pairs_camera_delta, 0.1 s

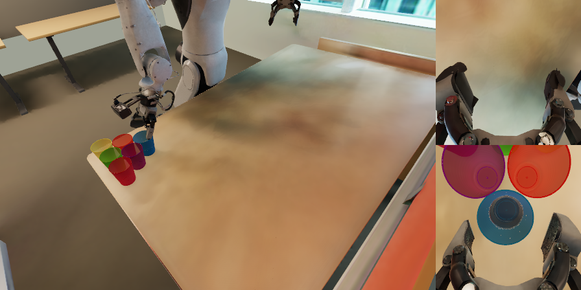R -283 -46 866, -30 88 35, -68 -46 57, 91. L 269 -500 959, -9 97 24, -95 -15 27, 91. Camera 616, -8 -74 -67

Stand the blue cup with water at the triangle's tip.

R: position x=-1 y=-32 z=-33 rotation rx=-0.5 ry=+0.1 rz=+0.0 grip=+1 | L: position x=+0 y=+0 z=+0 grip=+1
